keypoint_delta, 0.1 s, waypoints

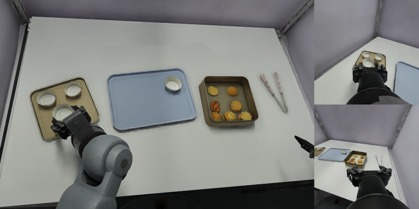R 540 547 200, -26 58 78, 94 -3 33, 102. L -192 654 256, -53 62 57, 73 0 68, 58. Camera 718, 14 90 42, 99 -15 0

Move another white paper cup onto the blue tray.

L574500534514502501512502518
